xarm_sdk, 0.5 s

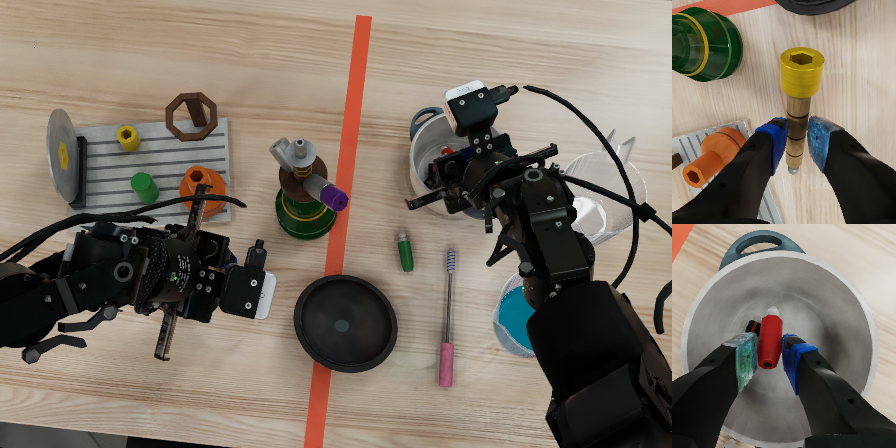R 424 -119 52, 52 29 -80, 49 -87 0, 14. L 252 104 86, 23 -34 -91, -95 12 -28, 13. Camera 58 -32 897, 31 4 -95, 12 -99 0
right.set_servo_cartesian([424.3, -119.0, 51.7, 179.8, -36.6, 29.2])
right.set_gripper_position(128)
left.set_servo_cartesian([252.0, 104.3, 86.2, -162.9, -17.1, -102.4])
left.set_gripper_position(124)

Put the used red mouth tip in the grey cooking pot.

right.set_servo_cartesian([425.2, -120.6, 49.9, 179.8, -36.3, 29.2])
right.set_gripper_position(267)
left.set_servo_cartesian([250.3, 102.6, 86.4, -163.1, -16.8, -102.0])
left.set_gripper_position(0)
